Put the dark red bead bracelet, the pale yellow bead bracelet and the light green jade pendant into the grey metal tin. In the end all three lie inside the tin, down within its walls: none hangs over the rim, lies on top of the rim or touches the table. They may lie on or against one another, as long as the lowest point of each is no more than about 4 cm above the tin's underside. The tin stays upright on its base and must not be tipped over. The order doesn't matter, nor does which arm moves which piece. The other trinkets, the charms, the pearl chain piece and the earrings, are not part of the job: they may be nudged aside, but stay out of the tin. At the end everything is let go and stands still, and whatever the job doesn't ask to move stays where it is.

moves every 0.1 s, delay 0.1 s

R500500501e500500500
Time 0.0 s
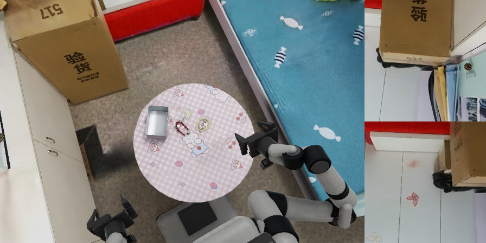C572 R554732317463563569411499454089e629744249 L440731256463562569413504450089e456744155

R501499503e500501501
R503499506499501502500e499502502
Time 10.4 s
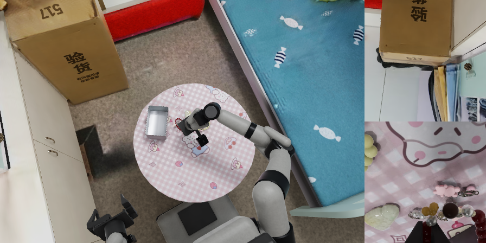C572 R504810344484596520419498442005e585746300 L440731256463562569413504450089e456744155

R502498501
R502498501
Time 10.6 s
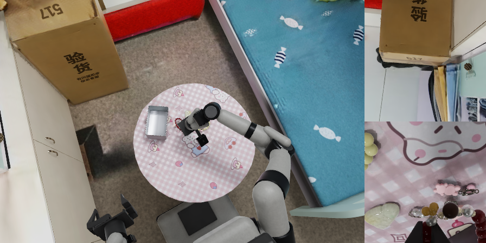C572 R504810344484596520419498442005e585745300 L440731256463562569413504450089e456744155

R502498501
hold
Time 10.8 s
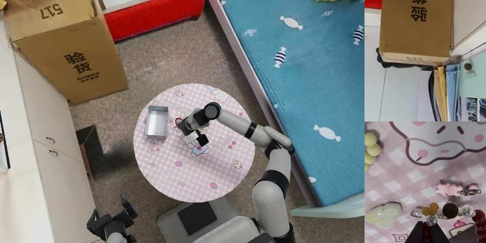C572 R504810344484596521418499442005e585745300 L440731256463562569413504450089e456744155

hold
hold
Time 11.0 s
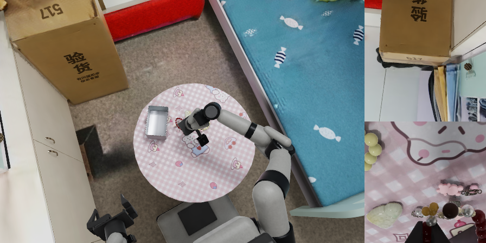C572 R504810344484596521419499442005e585745300 L440731256463562569413504450089e456744155

hold
R496495500501503500496
R493490501501507500496
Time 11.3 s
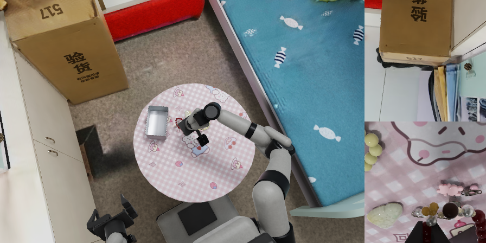C572 R504810344485597521418500443005e585745300 L440731256463562569413504450089e456744155

R480485503501512500496
R469484507502516501496
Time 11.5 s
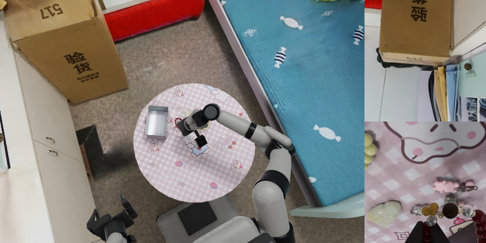C572 R503808344488596524413502450005e584745301 L440731256463562569413504450089e456744155

R473488503501510502496
R474493501500511501496
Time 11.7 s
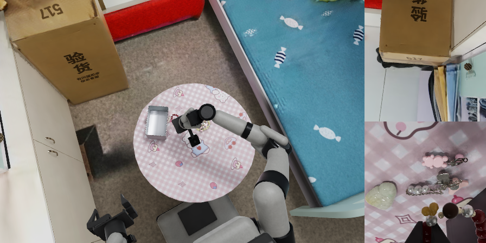C572 R495804344488596525410500457005e581745301 L440731256463562569413504450089e456744155

R473494505501517500496
R464491504501519501496
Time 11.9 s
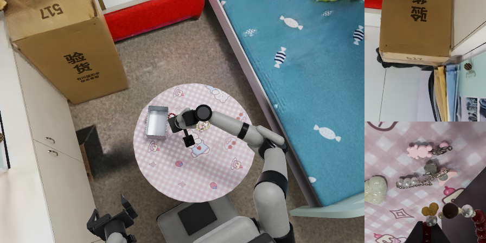C572 R493804347494596528405502470005e577747301 L440731256463562569413504450089e456744155

R461489501501518502496
R465492504501519502496e469496503
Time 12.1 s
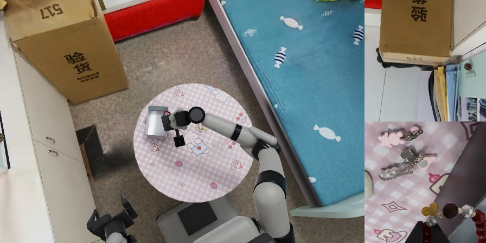C572 R485802346495596529402501483005e571748301 L440731256463562569413504450089e456744155

R469496504501519501496e469492503
R472499506502517501496
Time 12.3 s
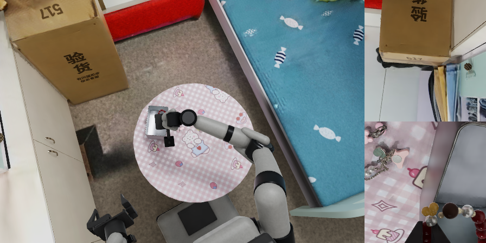C572 R479802346500596529400501496005e565747302 L440731256463562569413504450089e456744155

R473503505502517501496
R480519501501510501496
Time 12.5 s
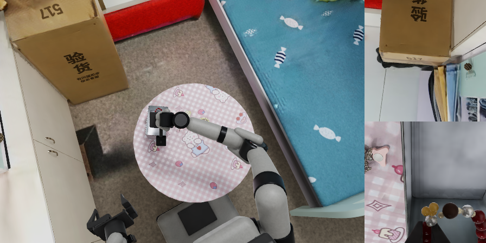C572 R474802349503595531400500509005e559748301 L440731256463562569413504450089e456744155

R487529499e482498497
R492533498e487497498
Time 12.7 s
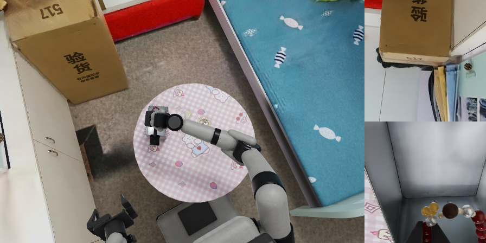C572 R471807348503595532401500510005e556748300 L440731256463562569413504450089e456744155

R495523503
R492512504
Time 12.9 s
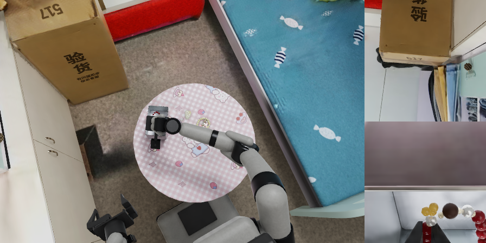C572 R473815348506595530401502511005e554748300 L440731256463562569413504450089e456744155

R490510500
R494511501
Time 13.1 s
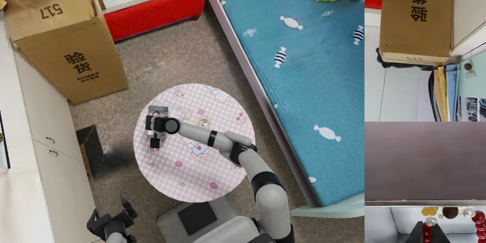C572 R471815348504595531401501511005e553748299 L440731256463562569413504450089e456744155

R498512501
R498510500
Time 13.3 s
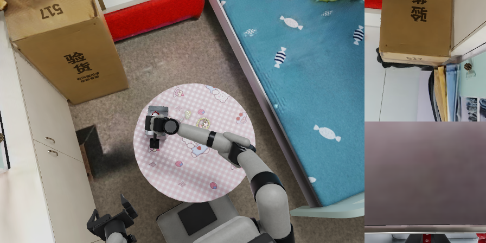C572 R472818349505595531401501511005e552749299 L440731256463562569413504450089e456744155

R496508500
R495508500e494497500
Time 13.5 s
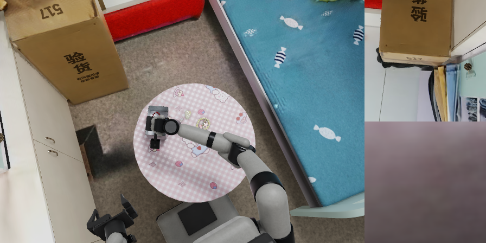C572 R471820349504595531401501511005e551749299 L440731256463562569413504450089e456744155

R496508500e494497500
R497505500
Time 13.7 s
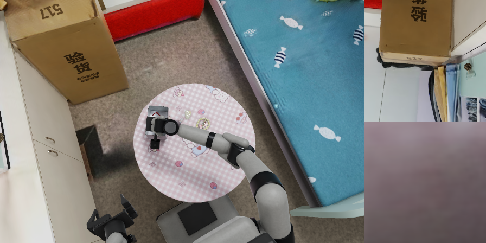C572 R472822348505595531401502511005e551749298 L440731256463562569413504450089e456744155

R494500501500500502514
R494500501500500502509
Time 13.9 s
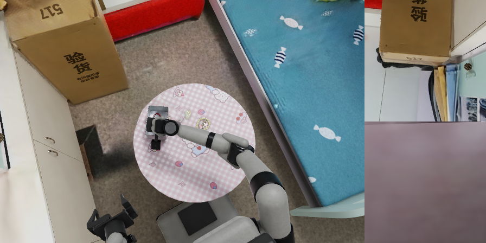C572 R472822348505595531401501511006e551749298 L440731256463562569413504450089e456744155

R495500501501500501506
R496499501
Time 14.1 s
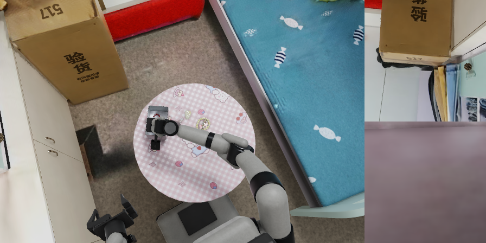C572 R472823348505595530401501511014e550749298 L440731256463562569413504450089e456744155

R496498502
R496499502
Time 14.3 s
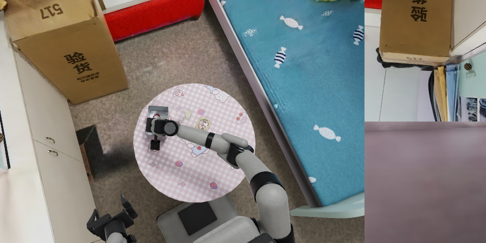C572 R472823348505595530401501511014e550749298 L440731256463562569413504450089e456744155

R496499502
R497499501
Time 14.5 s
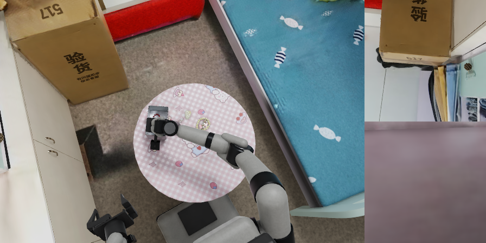C572 R471823348504595531401501511014e550749298 L440731256463562569413504450089e456744155

R498499501
hold
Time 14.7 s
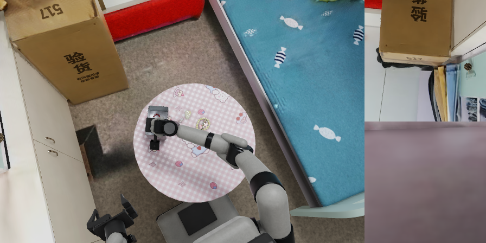C572 R471822348504595531401500511014e550749298 L440731256463562569413504450089e456744155

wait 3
R500488500
R500476500
R501459501
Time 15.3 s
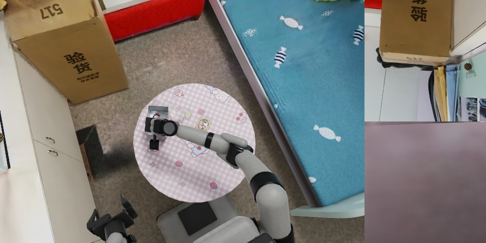C572 R469818348502595531401499511014e551748299 L440731256463562569413504450089e456744155

R505451503
R522460505497504500500
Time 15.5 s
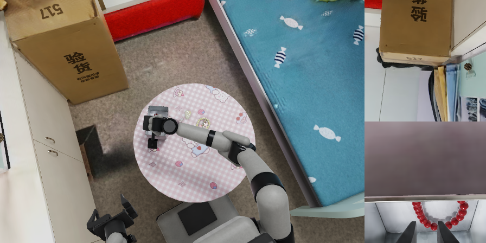C572 R469809347502595531401499510014e553745301 L440731256463562569413504450089e456744155

R536471506493507501500e535480512
R548489510492510500500e538481510
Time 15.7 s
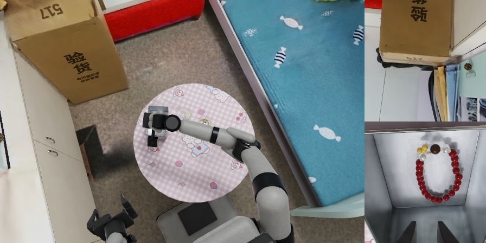C572 R473801347499597526401496514014e559742303 L440731256463562569413504450089e456744155

R549499511493510499500
R540502505492507501500
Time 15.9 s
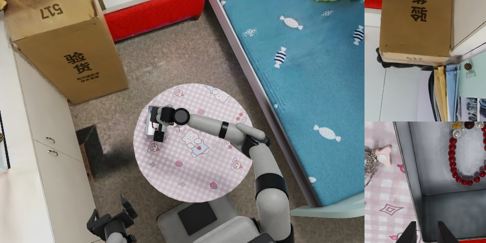C572 R483800351502598522402497522014e566739304 L440731256463562569413504450089e456744155

R538506502491507501506
R541507504492508501506e529488501
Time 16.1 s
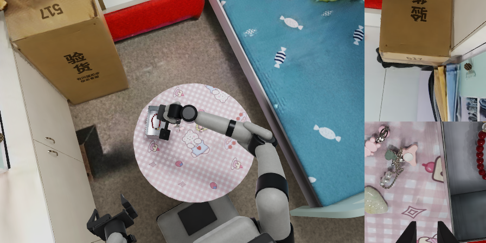C572 R489801351501599516404497526015e571738305 L440731256463562569413504450089e456744155

R540509503492508501500e527486500
R539510505493508501500
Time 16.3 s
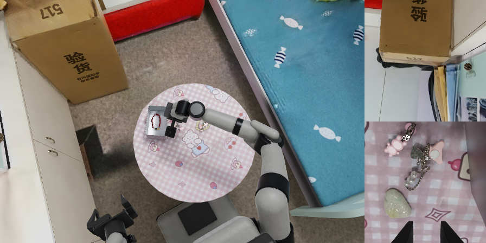C572 R497804351501600509405498532018e576736305 L440731256463562569413504450089e456744155

R537509506493508502500
R535509505492508503500
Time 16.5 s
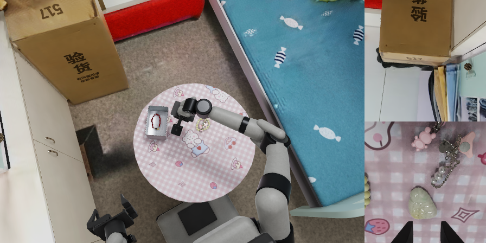C572 R503804354500600505407498538018e580735304 L440731256463562569413504450089e456744155

R534514501492507502505
R529513500493506501505e514494497
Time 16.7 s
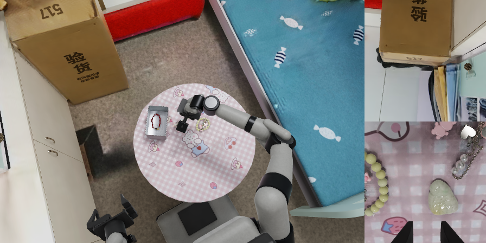C572 R509806354498600500409498542020e584735304 L440731256463562569413504450089e456744155

R525510501494504501500e511493498
R523508502496504500500
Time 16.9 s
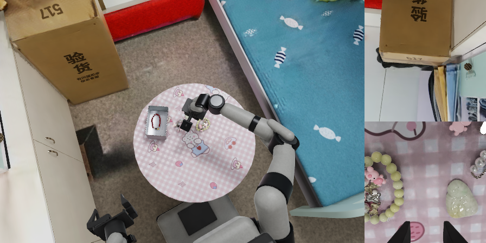C572 R514809354497600495411499545022e586734303 L440731256463562569413504450089e456744155

R517505502497503501500
R510503500498502501500
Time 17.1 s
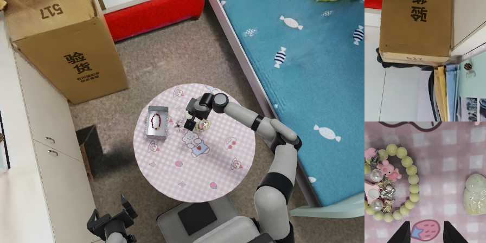C572 R516809355496600494412499547022e587733303 L440731256463562569413504450089e456744155

R507507499
R504509498
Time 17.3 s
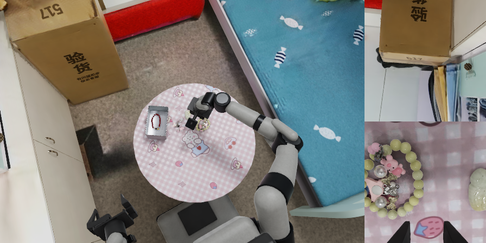C572 R517809355495600494412499548022e588733303 L440731256463562569413504450089e456744155

R503510497
R502510497
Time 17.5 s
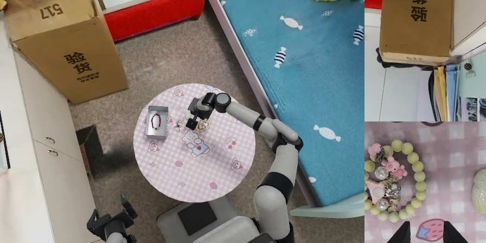C572 R518811355495600493412499548022e588734303 L440731256463562569413504450089e456744155

R501510498
R501510498
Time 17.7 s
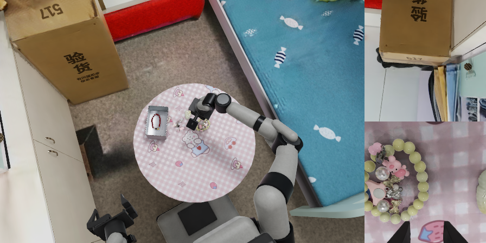C572 R519812355496600494413499549022e588734302 L440731256463562569413504450089e456744155

R500508496
R500504497
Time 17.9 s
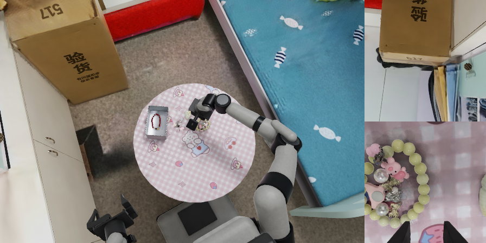C572 R519814355496600494413499549022e588735302 L440731256463562569413504450089e456744155

R500502498
R500502498
